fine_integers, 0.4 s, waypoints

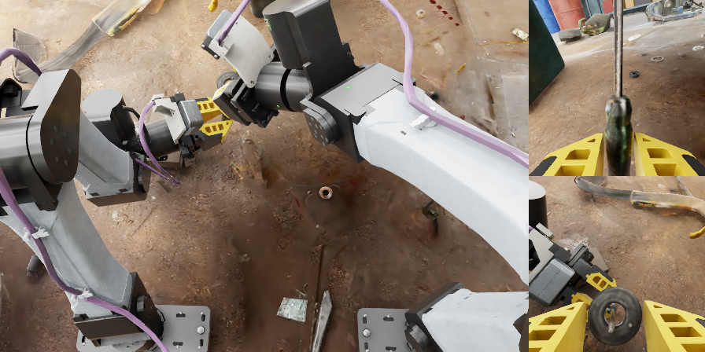R 322 70 199, 45 69 -57, 86 -51 5, 37. L 333 100 82, 41 -91 -10, -90 -38 -21, 17. Camera -5 -12 683, 36 6 -93, 2 -100 -6
32203,6955,19869,-21286,-12437,-11548,3741,33303,9952,8214,15333,-12373,15833,1721

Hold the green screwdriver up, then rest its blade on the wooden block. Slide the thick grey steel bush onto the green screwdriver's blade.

32510,7535,15564,-21350,-12433,-11414,2638,33163,9886,8357,15138,-12535,15872,0
